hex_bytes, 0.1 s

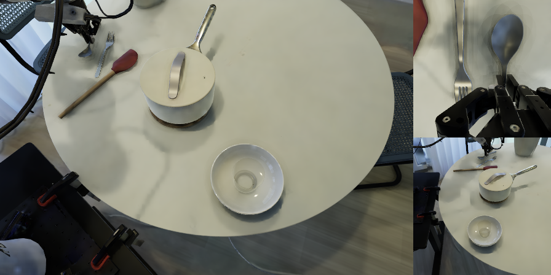R -399 648 709, -1 100 1, -99 -1 10, 7. Camera 671, 0 89 46, 100 0 0

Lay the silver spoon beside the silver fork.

804800823800800800FFF
